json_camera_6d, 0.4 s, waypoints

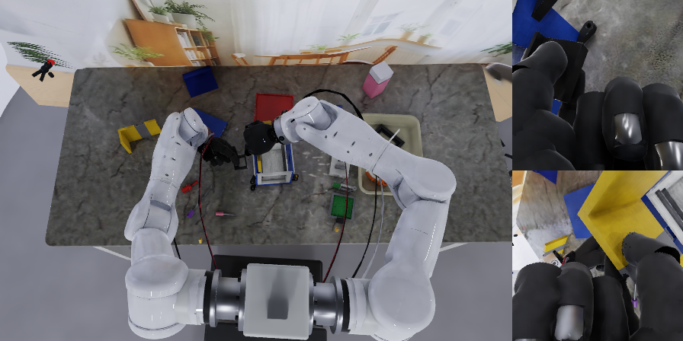R 1 -93 1169, -1 8 100, 100 -8 2, 9, tips -3 -135 206, 2 -143 192, -25 -123 111, 3 -113 108, 6 -116 93. L -59 -27 1283, 94 35 2, -8 16 98, 10, tips 24 145 192, 30 158 181, -4 137 98, 19 125 96, 23 129 78. Camera 1277, 0 -34 -94
{"right": {"position": [0.001, -0.093, 1.169], "rotation": [-0.086, -0.993, 0.079, 0.996, -0.085, 0.017], "gripper": 0.009, "thumb": [-0.003, -0.135, 0.206], "index": [0.002, -0.143, 0.192], "middle": [-0.025, -0.123, 0.111], "ring": [0.003, -0.113, 0.108], "little": [0.006, -0.116, 0.093]}, "left": {"position": [-0.059, -0.027, 1.283], "rotation": [-0.341, 0.923, -0.179, -0.081, 0.161, 0.984], "gripper": 0.010, "thumb": [0.024, 0.145, 0.192], "index": [0.030, 0.158, 0.181], "middle": [-0.004, 0.137, 0.098], "ring": [0.019, 0.125, 0.096], "little": [0.023, 0.129, 0.078]}}

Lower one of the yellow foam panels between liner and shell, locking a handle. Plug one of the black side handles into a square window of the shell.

{"right": {"position": [0.001, -0.093, 1.169], "rotation": [-0.086, -0.993, 0.079, 0.996, -0.085, 0.017], "gripper": 0.000, "thumb": [-0.003, -0.135, 0.206], "index": [0.002, -0.143, 0.192], "middle": [-0.025, -0.123, 0.111], "ring": [0.003, -0.113, 0.108], "little": [0.006, -0.116, 0.093]}, "left": {"position": [-0.056, -0.028, 1.282], "rotation": [-0.306, 0.912, -0.274, -0.026, 0.279, 0.960], "gripper": 0.000, "thumb": [0.024, 0.145, 0.192], "index": [0.030, 0.158, 0.181], "middle": [-0.004, 0.137, 0.098], "ring": [0.019, 0.125, 0.096], "little": [0.023, 0.129, 0.078]}}
